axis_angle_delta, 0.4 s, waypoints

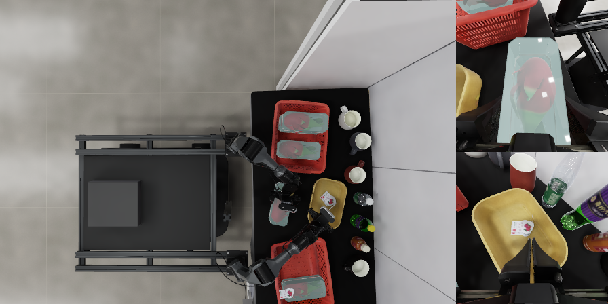R 423 -31 99, 55 36 -75, 69 -71 16, 0. L 211 10 81, -13 -55 -82, -98 21 1, 85. Camera -14 244 2011, -2 1 -100, 100 -1 -2

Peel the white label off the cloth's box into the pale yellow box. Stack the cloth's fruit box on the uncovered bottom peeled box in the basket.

right position: -0.1 -0.1 -0.2; rotation: -0.67 0.36 0.65 0.5; gripper: 0.0
left gripper: 7.7
